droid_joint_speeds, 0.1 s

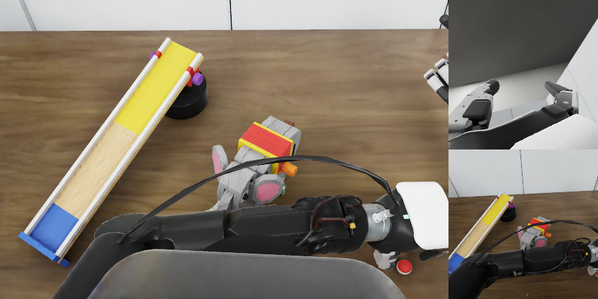R joints -25 -40 23 11 89 3 10, 524 -270 259, 20 60 78, 97 -3 -23, 69, tips -5 94 187, -5 182 181, -14 122 115, -33 124 111, -52 127 109. L joints -47 -6 -65 6 45 9 -36, 310 -221 36, -7 -4 -100, 19 -98 3, 38, tips 10 113 182, 8 170 177, 17 123 114, 36 124 110, 55 127 108. Camera -5 -6 864, 52 5 -85, 0 -100 -6

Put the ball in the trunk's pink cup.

[0.00, 0.00, 0.00, 0.00, 0.00, 0.00, 0.00, 0.28, 0.000, 0.000, 0.000, 0.000, 0.000, 0.000, 0.000, 0.000, 0.000, 0.000, 0.000, 0.000, 0.000, 0.000, 0.000, 0.06, -0.02, -0.05, 0.11, 0.04, -0.06, 0.11, 0.56, 0.000, 0.000, 0.000, 0.000, 0.000, 0.000, 0.000, 0.000, 0.000, 0.000, 0.000, 0.000, 0.000, 0.000, 0.000]
